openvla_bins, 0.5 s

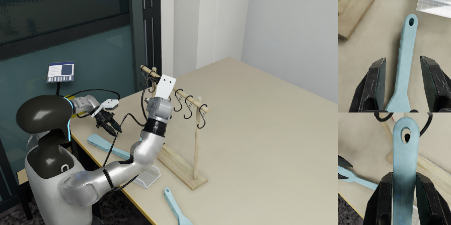R -34 -12 1166, 2 1 100, 94 34 -3, 20. L -213 83 1371, 69 72 1, -39 39 -83, 32. Camera 957, 0 -82 -57

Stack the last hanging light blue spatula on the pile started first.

121 123 126 128 128 128 0 128 129 128 128 128 128 102
